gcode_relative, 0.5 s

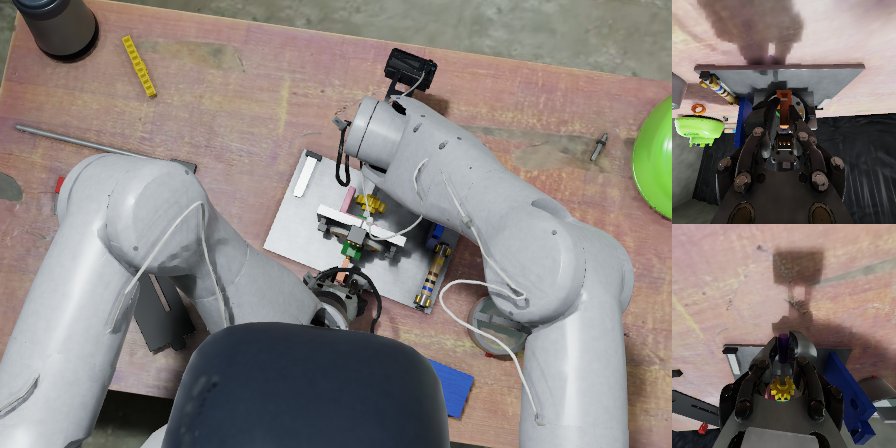R 509 -57 74, 26 -5 -96, -21 -98 0, 14. L 290 -5 91, 47 -11 -87, 23 97 0, 11. Camera 181 -15 1303, 15 2 -99, 15 -99 0

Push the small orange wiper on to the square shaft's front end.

T1 G91 G1 X-31.7 Y7.7 Z0.0 A0.1 B0.2 C0.2 S0.0
T2 G91 G1 X0.0 Y0.0 Z0.0 A0.0 B0.0 C0.0 S0.0
